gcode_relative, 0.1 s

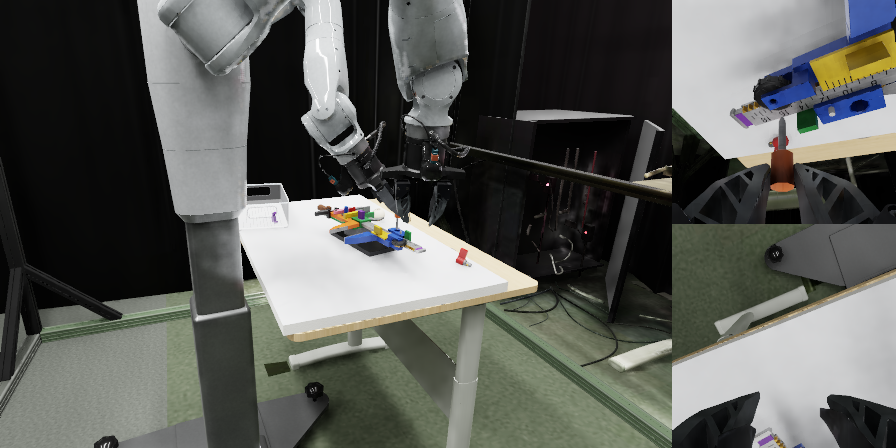R 348 -203 172, 2 9 -100, -93 36 1, 41. L 385 -48 139, 58 -17 -80, 28 96 0, 12. Camera -75 -883 422, 33 89 -32, 94 -35 0

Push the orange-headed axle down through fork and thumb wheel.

T1 G91 G1 X0.0 Y0.0 Z0.0 A0.0 B0.0 C0.0 S39.1
T2 G91 G1 X0.2 Y-0.3 Z-4.6 A0.3 B-0.3 C0.1 S0.0
